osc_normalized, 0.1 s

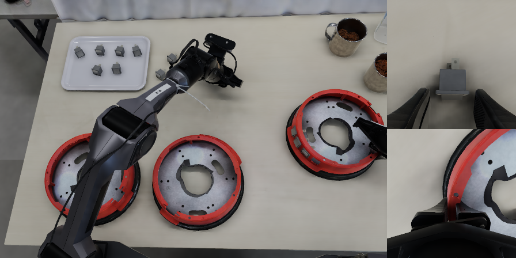R 282 -377 56, -3 -1 -100, 62 78 -3, 9. L 518 11 19, 41 -19 -89, -44 -90 -1, 40. Camera 0 1 853, 38 8 -92, 6 -100 -7

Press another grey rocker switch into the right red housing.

[0.000, 0.000, 0.000, 0.000, 0.000, 0.000, 1.00, 0.001, -0.001, 0.002, 0.000, 0.000, 0.000, 0.22]
